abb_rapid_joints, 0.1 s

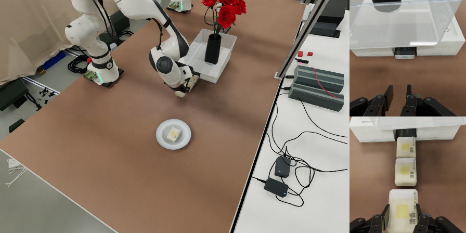R joints -3 19 1 -131 47 139 -131, 501 -464 67, -2 50 -87, 100 2 -1, 46. L joints 24 47 -56 -127 -18 173 92, 491 142 73, 1 -65 -76, -100 -2 1, 28. Camera 855 -1141 872, -30 50 -81, 87 49 -2
T_ROB_R: MoveAbsJ [-2.7,18.6,1.1,-131.2,46.7,138.9,-130.5], vmax, fine, tool0;
T_ROB_R: g_MoveTo 46.4;
T_ROB_L: MoveAbsJ [24.1,46.7,-56.2,-127.2,-17.9,172.8,91.8], vmax, fine, tool0;
T_ROB_L: g_MoveTo 27.5;

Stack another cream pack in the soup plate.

T_ROB_R: MoveAbsJ [-4.5,17.2,-1.4,-129.0,43.2,134.3,-129.9], vmax, fine, tool0;
T_ROB_L: g_MoveTo 28.3;
